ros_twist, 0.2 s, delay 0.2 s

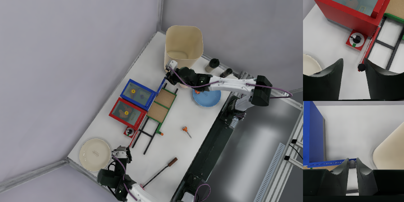R 497 -216 153, 87 0 -50, 0 -100 0, 13. L 476 276 147, 47 -73 -50, -85 -53 -2, 43. Camera 405 95 986, 10 -15 -98, -84 -54 0

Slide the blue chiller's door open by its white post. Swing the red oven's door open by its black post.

right_twist: {linear: {x: 0.000, y: 0.000, z: 0.000}, angular: {x: 0.00, y: 0.00, z: 0.00}}
right_gripper: {position: 0.000}
left_twist: {linear: {x: -0.026, y: 0.053, z: 0.058}, angular: {x: 0.01, y: 0.00, z: 0.03}}
left_gripper: {position: 0.042}
